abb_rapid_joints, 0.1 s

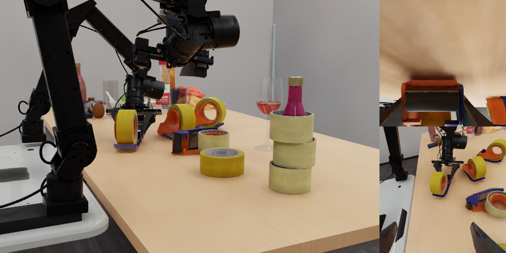R joints 0 78 68 -72 -66 -73, 243 -147 239, 3 92 -39, 97 -11 -19, 87. L joints -3 110 67 -61 32 -62, 273 197 26, -25 -53 -81, 90 -44 1, 60. Camera -103 -1048 288, 41 89 -18, 91 -42 0
T_ROB_R: MoveAbsJ [-0.3,78.4,67.8,-71.9,-66.3,-73.1], vmax, fine, tool0;
T_ROB_R: g_MoveTo 87.0;
T_ROB_L: MoveAbsJ [-3.0,109.8,67.4,-61.3,32.3,-61.7], vmax, fine, tool0;
T_ROB_L: g_MoveTo 60.0;

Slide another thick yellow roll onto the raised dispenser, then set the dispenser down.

T_ROB_R: g_MoveTo 87.8;
T_ROB_L: MoveAbsJ [-2.9,110.1,67.3,-62.1,31.5,-61.3], vmax, fine, tool0;
T_ROB_L: g_MoveTo 19.4;
